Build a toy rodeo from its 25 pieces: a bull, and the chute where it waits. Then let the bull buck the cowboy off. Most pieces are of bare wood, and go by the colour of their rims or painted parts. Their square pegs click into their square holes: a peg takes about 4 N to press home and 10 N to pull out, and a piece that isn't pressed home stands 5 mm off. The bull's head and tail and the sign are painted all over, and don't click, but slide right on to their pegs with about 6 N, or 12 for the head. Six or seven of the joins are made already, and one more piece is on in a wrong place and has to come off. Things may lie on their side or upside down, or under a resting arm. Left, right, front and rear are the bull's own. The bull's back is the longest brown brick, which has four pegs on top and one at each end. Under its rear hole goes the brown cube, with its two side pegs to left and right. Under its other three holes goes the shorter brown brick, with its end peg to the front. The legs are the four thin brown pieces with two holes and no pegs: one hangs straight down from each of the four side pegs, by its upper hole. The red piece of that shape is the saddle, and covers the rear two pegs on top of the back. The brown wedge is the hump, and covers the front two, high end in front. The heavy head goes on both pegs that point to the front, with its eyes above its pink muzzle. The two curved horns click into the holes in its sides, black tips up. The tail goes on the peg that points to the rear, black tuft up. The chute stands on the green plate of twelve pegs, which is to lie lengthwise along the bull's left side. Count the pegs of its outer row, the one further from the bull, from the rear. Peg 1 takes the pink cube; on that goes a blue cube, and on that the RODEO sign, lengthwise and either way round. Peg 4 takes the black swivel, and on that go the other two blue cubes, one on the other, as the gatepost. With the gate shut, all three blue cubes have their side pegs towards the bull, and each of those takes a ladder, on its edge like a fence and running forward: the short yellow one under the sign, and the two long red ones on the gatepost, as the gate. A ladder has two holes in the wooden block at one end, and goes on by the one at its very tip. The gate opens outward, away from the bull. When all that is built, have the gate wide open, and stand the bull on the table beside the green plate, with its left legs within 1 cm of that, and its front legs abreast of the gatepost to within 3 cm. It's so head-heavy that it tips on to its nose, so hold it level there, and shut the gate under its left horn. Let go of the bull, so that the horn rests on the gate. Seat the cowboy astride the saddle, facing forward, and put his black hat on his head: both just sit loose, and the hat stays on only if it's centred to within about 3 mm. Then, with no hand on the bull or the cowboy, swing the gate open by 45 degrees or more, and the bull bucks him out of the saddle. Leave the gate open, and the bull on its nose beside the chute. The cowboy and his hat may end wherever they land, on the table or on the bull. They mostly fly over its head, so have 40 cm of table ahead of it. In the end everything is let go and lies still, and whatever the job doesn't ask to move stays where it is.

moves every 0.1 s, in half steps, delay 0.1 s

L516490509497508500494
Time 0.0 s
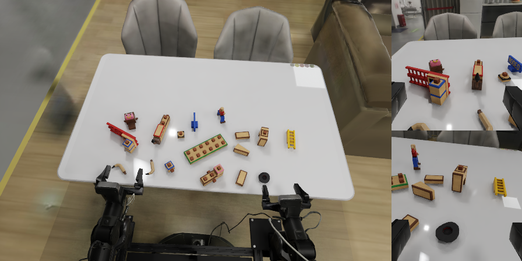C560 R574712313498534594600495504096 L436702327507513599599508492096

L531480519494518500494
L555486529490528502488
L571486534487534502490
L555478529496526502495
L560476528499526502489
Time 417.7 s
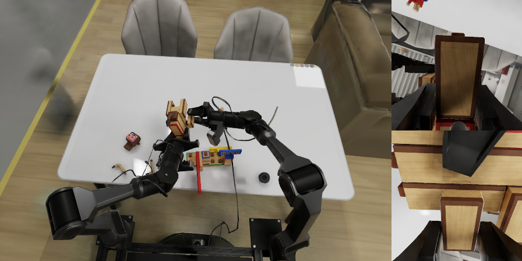C560 R494683371409527530473404506031 L486685356515535593404528505031

R497512500
R497512500
R497512503
R496510505
R496510505
R496510505
R496510505
R496510505
R497510503
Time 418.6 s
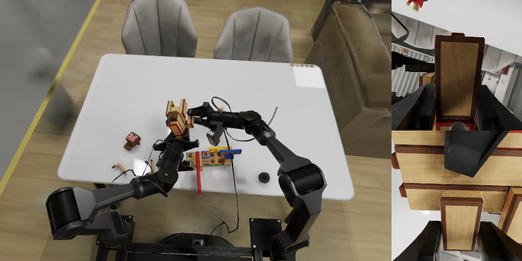C560 R494684371409528530473404507031 L486685356515535593404528505031

R497508503
R499508502
R498506499
R498504499
hold
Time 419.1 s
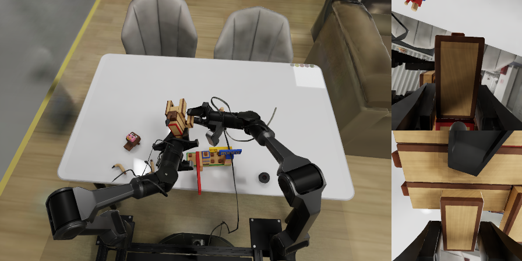C560 R494684371409528531473404507031 L486685356514535593404528504031

hold
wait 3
R490502497500496500490 L504500498501502498490
R481506497499494502490 L508498497
R474508491497492500490 L529496491498512496490
R469510484497490500490 L548494484500522494490
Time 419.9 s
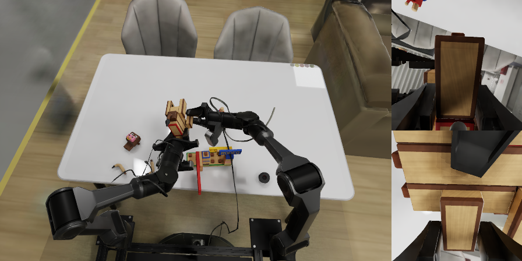C560 R493685371409528531472404507031 L486685356514535593404528504031

R475508486497492500490 L547494485500522494490
R478506486499494502490 L544494485498520496490
R480502486500494500490 L543492487498518496490
R482502487500494500490 L540492487501518496490
R482502487500494500490 L540492487501518496490
R483502486500494500490 L540492487500518494490
R483502486500494500490 L539492489500516494490
R485502487500494500490 L537492487500516497490
R485502487500494500490 L537492487500516497490
R485502487500494500490 L537492487500516497490
R485502487500494500490 L537492487501516496490
R485502487499494502490 L537492487501516496490
R485502487500494500490 L537492487498516496490
R485502487500494500490 L536492489500516497490
R485502487500494500490 L536492489500516497490
R485502487500494500490 L536492489500516497490
R485502487500494500490 L536492489500516497490
R485502487499494502490 L536492489500516497490
R494498495502496501490 L516494493501508498490
R503494503503498503490 L498496499500500500490
R503494503
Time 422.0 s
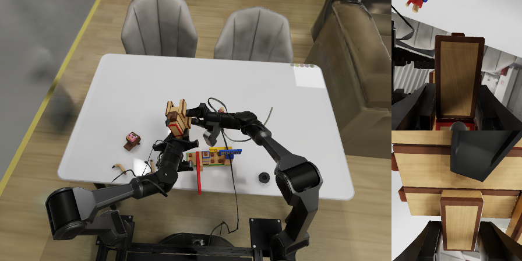C560 R491686371409529530472404507031 L486686356515536592404528504031

R510492506503500505490 L487498502502494501490
R516490512505502504490 L478500505502490501490
R520490514505504504490 L472502508502486501490
R521490515505504504490 L469502508502486501490
R521490515503506505490 L464504508502484501490
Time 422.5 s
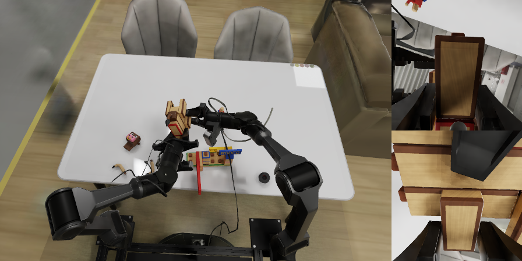C560 R491685371408527530474404506031 L486685356514535593404527505031

R524490515505508507490 L460504510502482501490
R524492515503508505490 L458504509502480501490
R524490515506508500490 L461504509502482501490
R524490515507508495490 L461504509500480500490
R522492514504504495490 L467504508500484500490
